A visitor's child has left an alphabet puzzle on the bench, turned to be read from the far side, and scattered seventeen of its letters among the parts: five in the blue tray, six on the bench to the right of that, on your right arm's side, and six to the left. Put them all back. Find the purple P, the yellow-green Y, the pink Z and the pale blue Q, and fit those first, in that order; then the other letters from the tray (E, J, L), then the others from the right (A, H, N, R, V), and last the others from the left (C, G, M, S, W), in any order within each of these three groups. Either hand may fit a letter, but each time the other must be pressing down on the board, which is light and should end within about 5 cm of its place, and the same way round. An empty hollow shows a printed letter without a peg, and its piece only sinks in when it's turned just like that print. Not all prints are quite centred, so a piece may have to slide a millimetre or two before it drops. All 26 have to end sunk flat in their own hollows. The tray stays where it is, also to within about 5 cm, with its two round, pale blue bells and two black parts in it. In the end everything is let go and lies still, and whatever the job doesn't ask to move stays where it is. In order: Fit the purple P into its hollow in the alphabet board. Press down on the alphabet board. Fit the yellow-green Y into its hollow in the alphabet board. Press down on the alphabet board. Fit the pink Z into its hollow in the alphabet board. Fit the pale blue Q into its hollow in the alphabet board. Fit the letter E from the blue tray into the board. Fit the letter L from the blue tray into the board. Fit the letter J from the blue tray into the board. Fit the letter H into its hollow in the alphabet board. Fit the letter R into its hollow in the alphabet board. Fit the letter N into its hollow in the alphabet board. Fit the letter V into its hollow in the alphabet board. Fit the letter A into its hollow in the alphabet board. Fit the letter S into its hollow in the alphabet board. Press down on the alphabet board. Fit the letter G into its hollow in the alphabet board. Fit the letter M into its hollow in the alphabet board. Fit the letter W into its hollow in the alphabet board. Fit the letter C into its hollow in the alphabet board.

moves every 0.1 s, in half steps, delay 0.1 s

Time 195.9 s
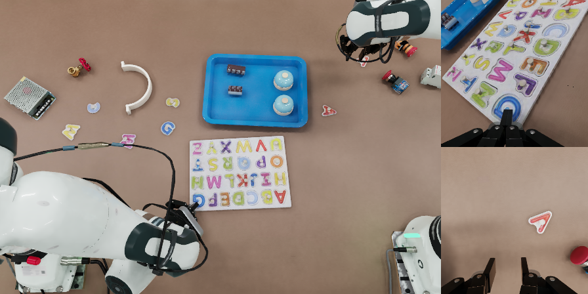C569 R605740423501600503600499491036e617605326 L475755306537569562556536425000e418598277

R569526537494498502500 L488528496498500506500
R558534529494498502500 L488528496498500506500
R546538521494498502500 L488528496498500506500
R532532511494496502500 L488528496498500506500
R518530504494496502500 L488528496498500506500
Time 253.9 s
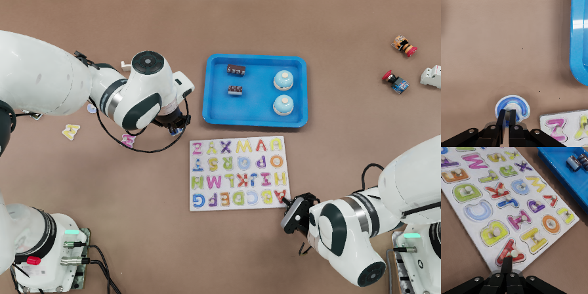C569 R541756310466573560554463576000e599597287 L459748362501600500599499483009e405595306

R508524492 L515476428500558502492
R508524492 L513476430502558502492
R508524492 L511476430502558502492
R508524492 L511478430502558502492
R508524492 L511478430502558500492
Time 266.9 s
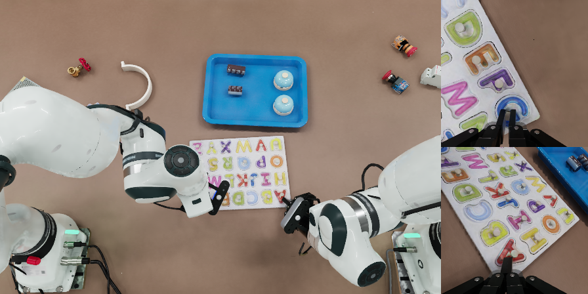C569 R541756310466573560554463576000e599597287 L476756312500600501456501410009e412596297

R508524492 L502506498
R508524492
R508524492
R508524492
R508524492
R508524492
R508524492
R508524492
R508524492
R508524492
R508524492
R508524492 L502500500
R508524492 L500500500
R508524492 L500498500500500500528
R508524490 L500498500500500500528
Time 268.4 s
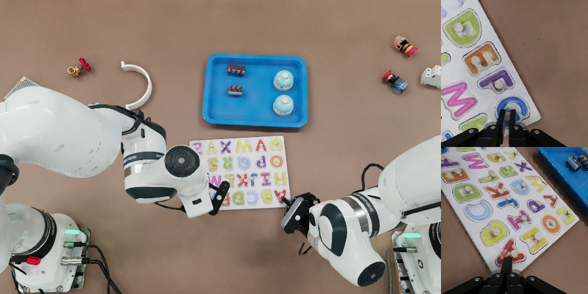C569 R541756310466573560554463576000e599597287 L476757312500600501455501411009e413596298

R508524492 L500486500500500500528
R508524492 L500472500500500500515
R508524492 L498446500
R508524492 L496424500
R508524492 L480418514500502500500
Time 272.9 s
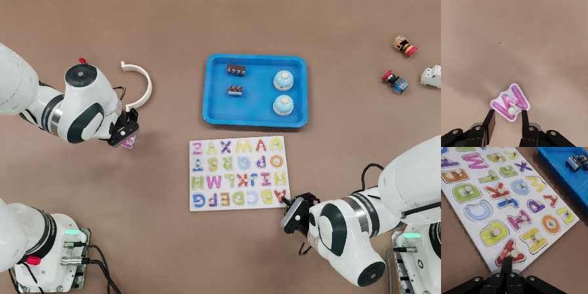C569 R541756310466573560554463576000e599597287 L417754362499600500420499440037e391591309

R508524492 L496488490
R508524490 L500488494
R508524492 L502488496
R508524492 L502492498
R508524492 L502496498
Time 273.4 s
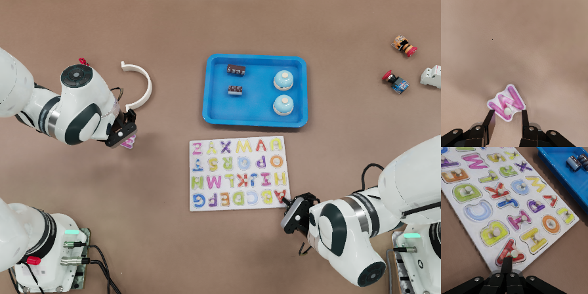C569 R541756310466573560554463576000e599597287 L417753361500600501421501439037e389591308

R508524492
R508524490
R508524490
R508524492
R508524492
R508524490
R508524490
R508524492
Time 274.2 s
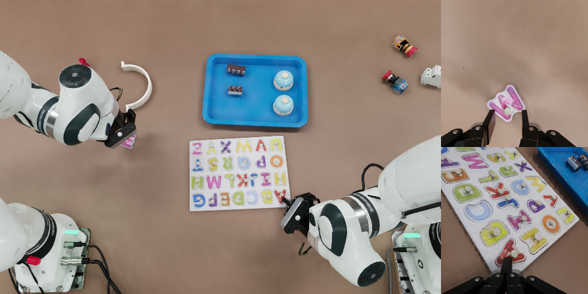C569 R541756310466573560554463576000e599597287 L417753360500600500421501439037e389590307

R508524492 L500502504
R508524492 L500508504
R508524492 L500514506
R508524490 L500518506
R508524490 L500524506
R508524492 L500528508
R508524490 L500530512
R508524492 L500526516
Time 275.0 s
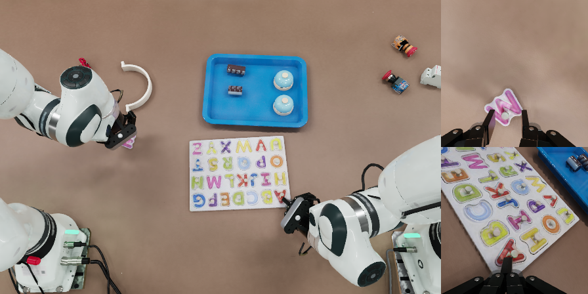C569 R541756310466573560554463576000e599597287 L417755359500600499420500439037e390591308

R508524490 L498522516
R508524492 L500516516
R508524492 L500512516
R508524490 L500510514
R508524490 L500510514
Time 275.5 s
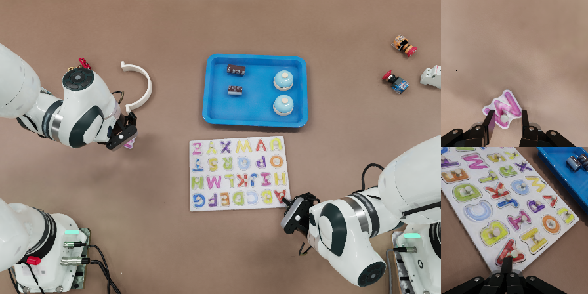C569 R541756310466573560554463576000e599597287 L417756360500600499420500439037e392592310

R508524490 L500510512
R508524492 L500510508
R508524490 L500508504
R508524492
R508524490
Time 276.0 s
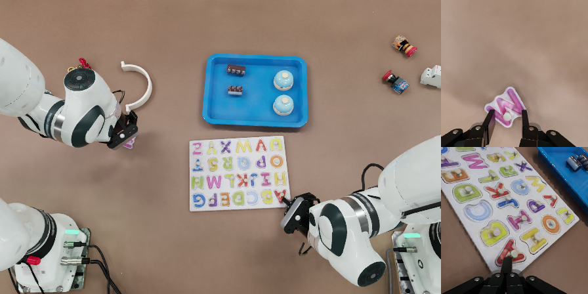C569 R541756310466573560554463576000e599597287 L417758361500600500420500439037e393593312

R508524490
R508524492 L500494500500502500464
R508524492 L500494500500502500464
R508524490 L500494498500502500466
R508524492 L498494498500500500483
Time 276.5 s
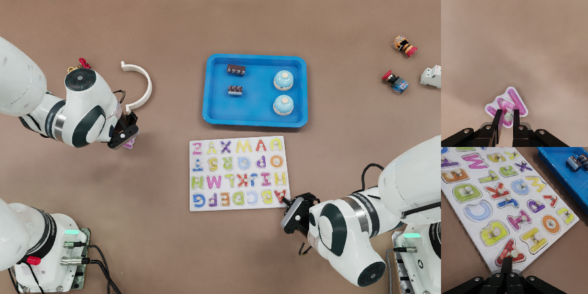C569 R541756310466573560554463576000e599597287 L417758362500600500420500440009e393593312

R508524490 L504472496500484500492
R508524490 L508448496500470500492
R508524492 L532432489500456500492
R508524492 L560420481500448498492
R508524490 L582430473500446498492
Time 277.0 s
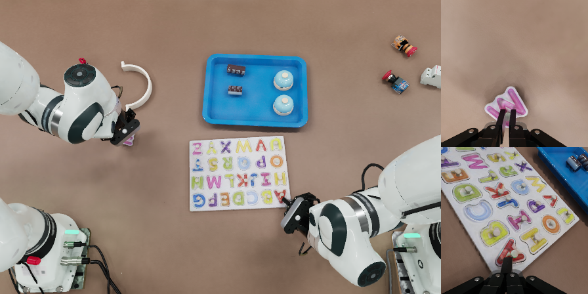C569 R541756310466573560554463576000e599597287 L419752362499600501432500427009e391591308

R508524490 L591444466500446498492
R508524490 L593462462500446500492
R508524490 L593476460498446502492
R508524492 L591486458498446502492
R508524492 L591490458498446502492
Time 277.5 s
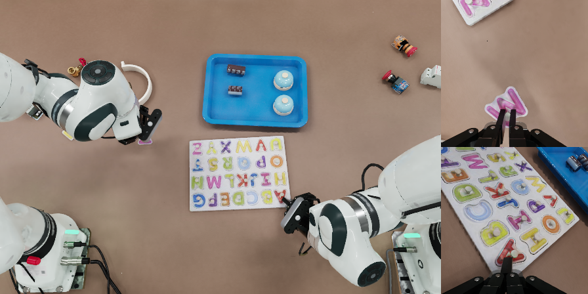C569 R541756310466573560554463576000e599597287 L436745356501600500460501408009e388589301

R508524490 L589496458500444502492
R508524490 L589500455498444504492
R508524490 L589506453498444504492
R508524490 L589510451498444504492
R508524490 L589512449498444504492
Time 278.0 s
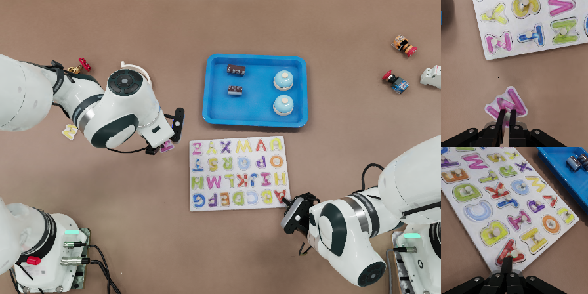C569 R541756310466573560554463576000e599597287 L452743348502600501493501400009e392589299

R508524490 L587512447498444504492
R508524490 L585512445498444504492
R508524492 L583512443498444504492
R508524490 L583510441498444504492
R508524490 L581510437498444504492
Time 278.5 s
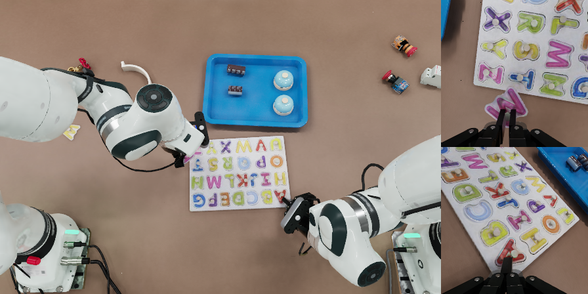C569 R541756310466573560554463576000e599597287 L467743338502600500526500404009e398591299

R508524490 L581512435500442504492
R508524490 L579512433500442504492
R508524490 L555512453500458504492
R508524490 L549520457500462506492
R508524490 L541526465500464506492
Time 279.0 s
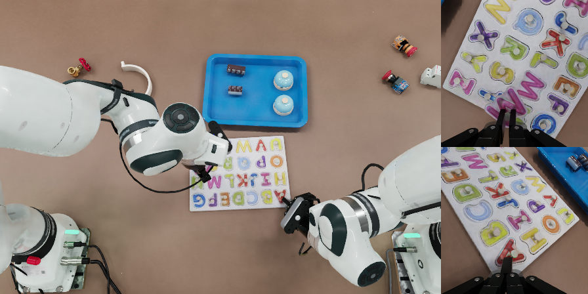C569 R541756310466573560554463576000e599597287 L480744327502600500555499417009e405593297

R508524492 L541528465500464504492
R508524492 L532524471500474504492
R508524490 L526530478500474504492
R508524490 L518534484502472504492
R508524490 L516536488502472502492
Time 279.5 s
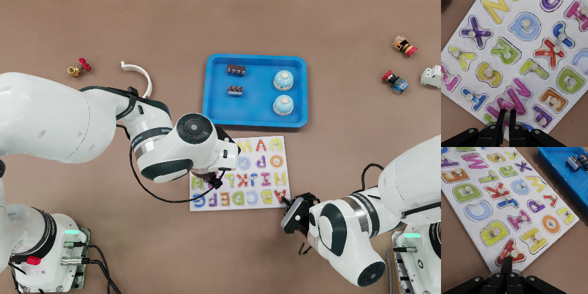C569 R541756310466573560554463576000e599597287 L484747323501600500567499426009e409595297

R508524490 L514536490502474502492
R508524490 L514532492502478502492
R508524490 L512530496502480502492
R508524490 L512528496502480500492
R508524490 L512528496502480500492
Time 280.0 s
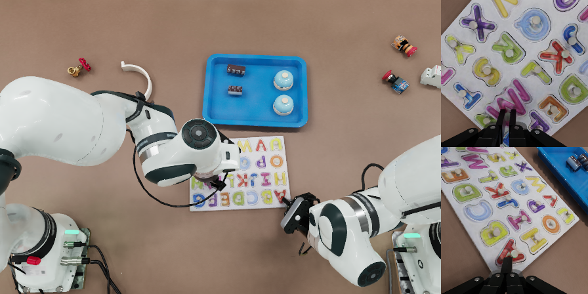C569 R541756310466573560554463576000e599597287 L485751322500600500575500434009e413597298

R508524490 L510526496502482500492
R508524490 L510520496502486500492
R508524490 L510516494502488500492
R508524490 L510512494502492500492
R508524490 L510510494502492500492
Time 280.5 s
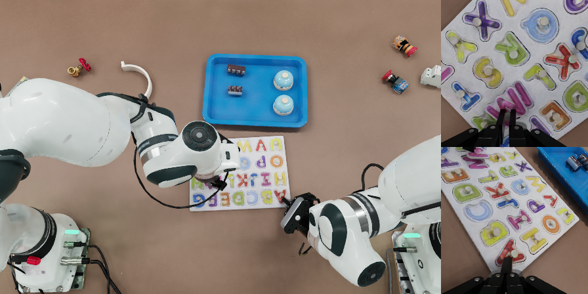C569 R541756310466573560554463576000e599597287 L485753323500600500578500438009e415598298

R508524490 L510510494502492500492
R508524490 L510510494502492500492
R508524490 L508510494
R508524490 L506508496
R508524490 L504504500
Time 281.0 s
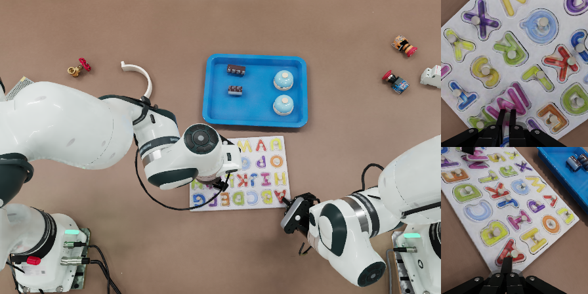C569 R541756310466573560554463576000e599597287 L486754322500600501580500440009e416598298

R508524490
R508524490
R508524492
R508524492
R508524490 L496498498
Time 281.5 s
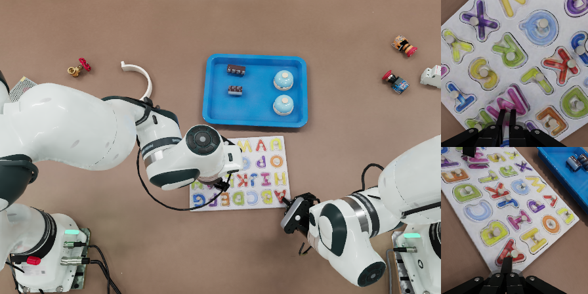C569 R541756310466573560554463576000e599597287 L486754322500600501580500440009e417599298

R508524490 L496498498
R508524490 L496498498
R508524492 L496498498
R508524490 L496498498
R508524490 L496500496
R508524490 L496502494
R508524490 L498502494
R508524490 L498502494
R508524492 L498504494
R508524492 L498504494
R508524490 L498506496
R508524490 L498506496
R508524490 L500508498
R508524490 L502510500
R508524492 L504512500
R508524490 L506514500
R508524490 L506514502
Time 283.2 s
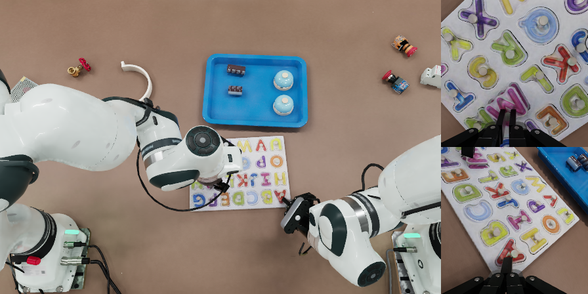C569 R541756310466573560554463576000e599597287 L486755322500600501580501440009e417599298

R508524490 L508512502
R508524490 L510510504
R508524490 L512510504
R508524490 L512508504
R508524490 L514508504
R508524490 L514508506
R508524490 L516508506
R508524490 L514510506
R508524490 L514512504
R508524490 L512512504
R508524490 L512512504
R508524490 L512512504
R508524490 L512512504
R508524490 L512512504
R508524490 L512512504
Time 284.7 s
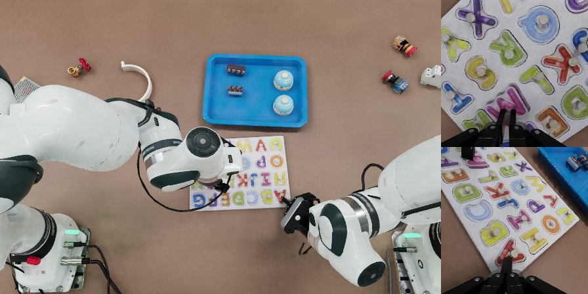C569 R541756310466573560554463576000e599597287 L487756322500600501580500440009e418600298

R508524490 L508512504
R508524490 L506512502
R508524490 L504510502
R508524490 L502506502
R508524490 L502506502
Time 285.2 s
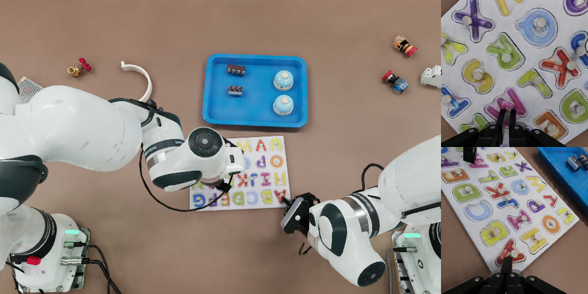C569 R541756310466573560554463576000e599597287 L488757322500600501580500440009e419601298

R508524490 L502506502
R508524490 L502506502
R508524490 L502506502
R508524490 L502506502
R508524490 L502506502
R508524490 L502506502
R508524490 L502506502
R508524490 L502506502
R508524490 L500502500
R508524490 L500496500
R508524490 L500494500498500500525
R508524490 L500492500498500500525
R508524490 L500482500498502500525
R508524490 L498470500500502500512
R508524490 L496450500
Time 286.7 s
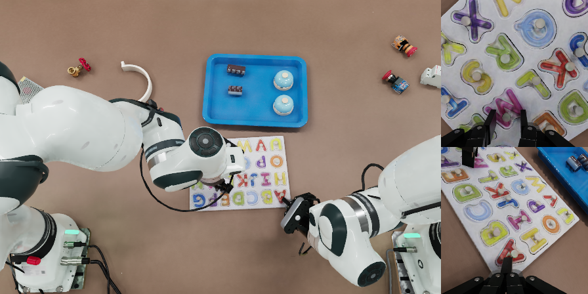C569 R541756310466573560554463576000e599597287 L488757322501600501580500441034e419600298

R508524490 L494430502
R508524490 L478420514
R508524490 L462416527
R508524490 L441426545
R508524490 L421442561500500502500
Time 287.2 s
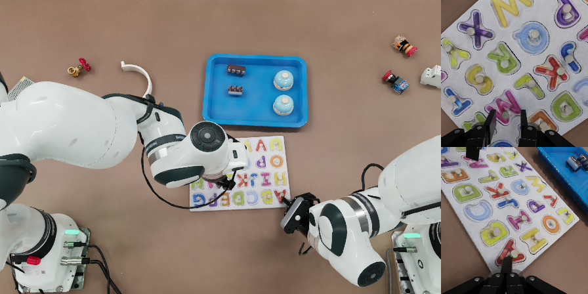C569 R541756310466573560554463576000e599597287 L489750324501600501581500442034e415598298

R508524490 L405456568
R508524490 L399464568
R508524490 L399468564
R508524490 L403468558498504500500
R508524490 L405468554
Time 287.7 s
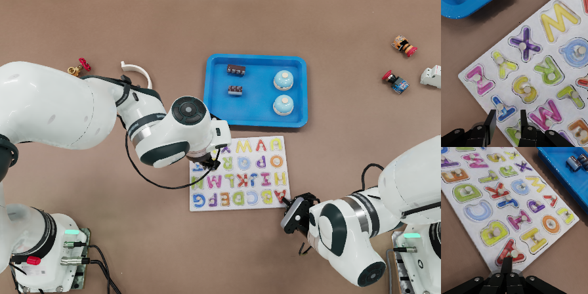C569 R541756310466573560554463576000e599597287 L476748339499600501582501443034e409595301

R508524490 L407468552498502498500
R508524490 L407468550
R508524490 L407470548
R508524490 L407470546500502496500
R508524490 L405470542
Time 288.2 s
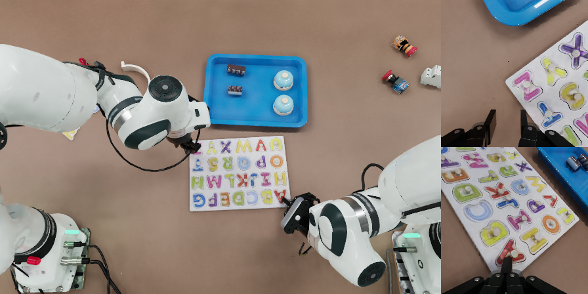C569 R541756310466573560554463576000e599597287 L462748351498600501583502444034e404594304

R508524490 L405470538
R508524490 L403470536
R508524490 L403470534500502496500
R508524490 L403472532
R508524490 L402472528
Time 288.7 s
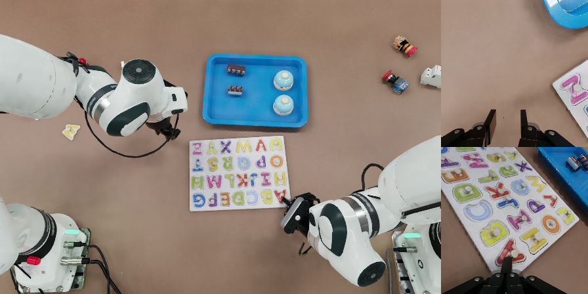C569 R541756310466573560554463576000e599597287 L446748362498600501584502446034e398592306

R508524490 L400472524
R508524490 L400472520500502496500
R508524490 L400472516
R508524490 L400472514
R508524490 L400472510500504496500
